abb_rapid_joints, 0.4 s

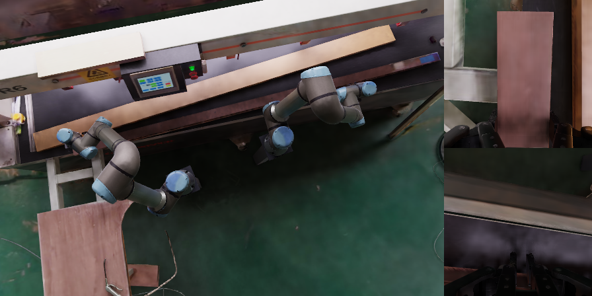R joints -8 -74 122 -136 -72 -96, 150 -805 5, 31 -1 -95, 3 100 0, 14. L joints 122 -68 106 -128 -90 -230, 408 721 22, 0 -1 -100, 99 -13 0, 58. Camera -140 110 1701, 14 -6 -99, -38 -92 0
T_ROB_R: MoveAbsJ [-7.8,-74.3,122.0,-136.5,-72.0,-95.7], vmax, fine, tool0;
T_ROB_R: g_MoveTo 14.4;
T_ROB_L: MoveAbsJ [121.8,-67.6,106.3,-128.4,-90.2,-229.7], vmax, fine, tool0;
T_ROB_L: g_MoveTo 58.2;

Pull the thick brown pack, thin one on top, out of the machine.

T_ROB_R: g_MoveTo 14.3;
T_ROB_L: MoveAbsJ [123.3,-67.0,105.3,-128.1,-90.2,-228.2], vmax, fine, tool0;
T_ROB_L: g_MoveTo 17.9;
